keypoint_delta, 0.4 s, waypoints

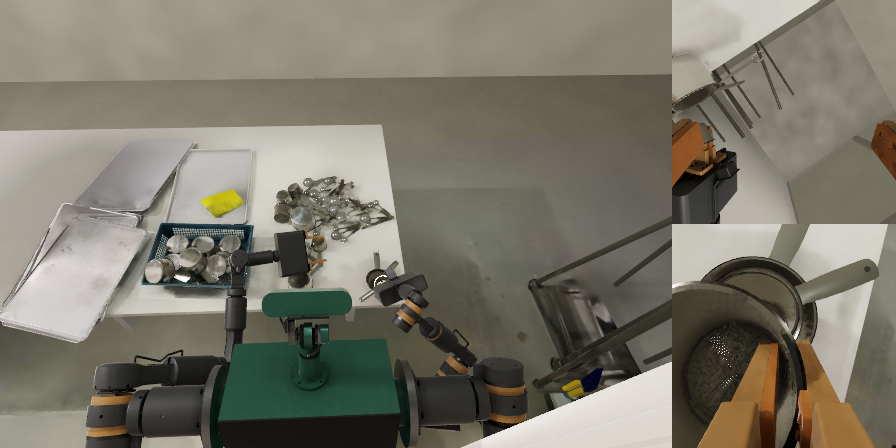R 194 1163 586, -13 80 58, 92 -12 37, 5. L -31 1139 695, 93 21 30, -14 -55 82, 72. Camera 1265, 1 82 57, 100 -2 0

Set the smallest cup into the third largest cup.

R498501511504500502495501499 L500500500499497504501502496
